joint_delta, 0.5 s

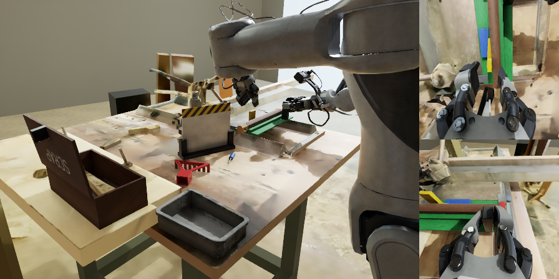R joints -153 34 107 -128 40 40 -65, 437 -266 105, 96 6 -27, 6 -100 0, 20. L joints 0 -85 -8 -57 11 -41 -60, 487 -106 140, -2 -49 -87, -100 2 1, 32. Camera -155 789 427, 64 -67 -37, -73 -69 0

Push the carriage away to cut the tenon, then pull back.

R493573555602545449565480 L494504497494496501496501
